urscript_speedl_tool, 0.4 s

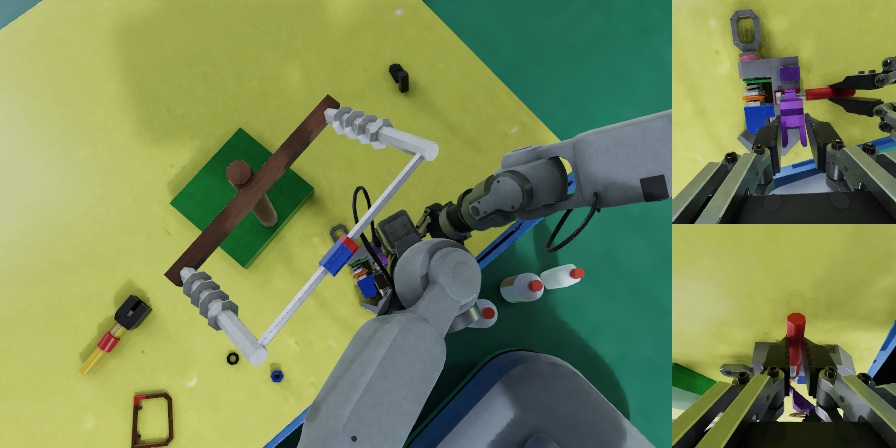R 136 926 132, -46 86 -22, 46 2 -89, 14. L 96 873 90, -6 99 12, 89 0 45, 21. Camera 957, 0 98 19, 100 0 0

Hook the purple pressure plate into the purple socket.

speedl(in_tool([0.000, 0.000, 0.000, 0.00, 0.00, 0.00]), a=5) # right
rq_move(255) # right
speedl(in_tool([0.002, -0.001, 0.007, 0.00, 0.00, -0.01]), a=5) # left
rq_move(255) # left
